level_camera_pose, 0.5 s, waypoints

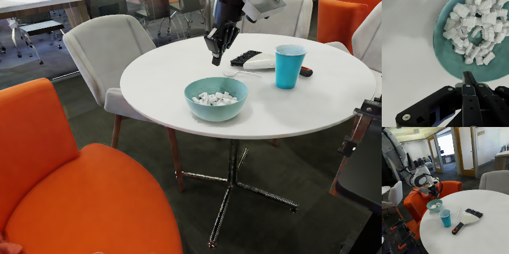R 53 240 643, -21 97 11, -64 -5 -77, 0. Camera 372, -4 58 82, 100 7 0
R513560411479597511436495423000

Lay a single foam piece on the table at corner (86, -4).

R523565393490599505432497427023
